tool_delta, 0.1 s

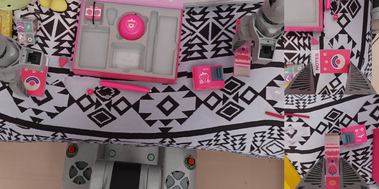R 299 993 325, 0 100 -1, -99 0 11, 46. L -333 1002 247, -1 100 -1, -10 -1 -100, 113. Base. Camera 1084, 0 98 19, 100 0 0

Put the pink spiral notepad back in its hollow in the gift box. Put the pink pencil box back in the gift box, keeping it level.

R498535488500499500498 L527481481500501500460 B500500500
